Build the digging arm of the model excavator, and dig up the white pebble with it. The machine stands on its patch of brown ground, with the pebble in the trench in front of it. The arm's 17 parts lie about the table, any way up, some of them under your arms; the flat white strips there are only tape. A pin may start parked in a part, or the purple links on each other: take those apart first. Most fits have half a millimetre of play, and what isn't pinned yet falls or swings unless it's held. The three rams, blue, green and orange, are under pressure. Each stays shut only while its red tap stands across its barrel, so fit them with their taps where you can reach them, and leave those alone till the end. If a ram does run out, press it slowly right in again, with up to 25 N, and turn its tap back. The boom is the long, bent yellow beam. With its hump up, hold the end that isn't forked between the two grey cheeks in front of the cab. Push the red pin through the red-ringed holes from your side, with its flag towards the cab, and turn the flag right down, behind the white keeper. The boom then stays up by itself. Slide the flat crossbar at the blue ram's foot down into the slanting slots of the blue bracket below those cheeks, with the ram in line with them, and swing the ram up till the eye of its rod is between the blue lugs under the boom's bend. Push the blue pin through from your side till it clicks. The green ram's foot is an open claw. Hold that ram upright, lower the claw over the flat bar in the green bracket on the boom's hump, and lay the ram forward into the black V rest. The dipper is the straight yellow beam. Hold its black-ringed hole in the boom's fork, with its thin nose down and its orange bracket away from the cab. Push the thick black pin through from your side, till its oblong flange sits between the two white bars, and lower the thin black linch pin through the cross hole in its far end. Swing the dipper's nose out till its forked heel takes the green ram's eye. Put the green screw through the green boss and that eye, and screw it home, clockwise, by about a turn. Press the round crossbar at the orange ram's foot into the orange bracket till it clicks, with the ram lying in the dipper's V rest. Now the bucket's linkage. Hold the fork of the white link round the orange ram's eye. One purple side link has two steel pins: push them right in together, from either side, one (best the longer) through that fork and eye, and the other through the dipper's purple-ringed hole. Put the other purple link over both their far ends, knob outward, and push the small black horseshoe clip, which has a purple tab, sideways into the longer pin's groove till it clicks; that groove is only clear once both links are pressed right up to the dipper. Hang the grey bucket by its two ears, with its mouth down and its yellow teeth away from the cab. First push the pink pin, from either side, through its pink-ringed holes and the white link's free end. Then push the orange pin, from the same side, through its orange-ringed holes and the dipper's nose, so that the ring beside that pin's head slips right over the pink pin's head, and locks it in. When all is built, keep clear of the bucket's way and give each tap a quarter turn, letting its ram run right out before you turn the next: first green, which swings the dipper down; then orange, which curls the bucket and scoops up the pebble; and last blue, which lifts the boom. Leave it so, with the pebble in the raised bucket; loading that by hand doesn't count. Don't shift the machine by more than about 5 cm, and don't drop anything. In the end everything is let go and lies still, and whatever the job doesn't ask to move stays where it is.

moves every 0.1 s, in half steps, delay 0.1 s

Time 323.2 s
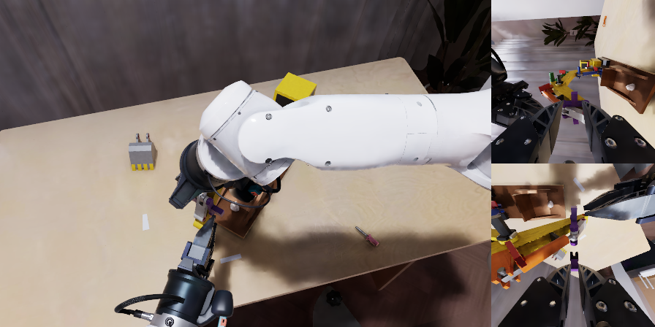C558 R470640328460586530446504416011e577589311 L482657315530495595502600504029e405622216

hold
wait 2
L507500512
L513500524501498496500
L512496519
L509498514
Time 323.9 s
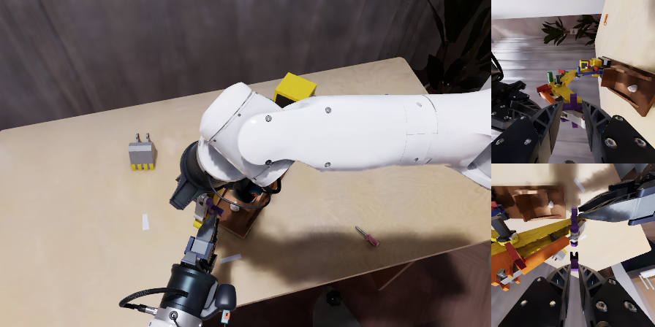C558 R470641328460586530446504416011e577589311 L483657318529495596503600504029e406624217

L508500516
L508498516
L507498514
L506498510
L506498510
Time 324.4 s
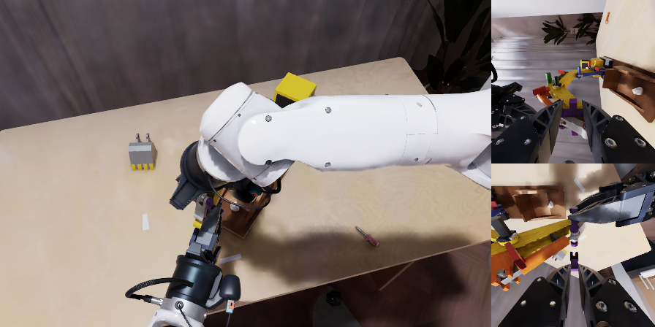C558 R470641328460586530446504416011e577589311 L485657322529495596503600505029e408627220

L507498512
L505498512
L504498507
hold
L502500500500502498471
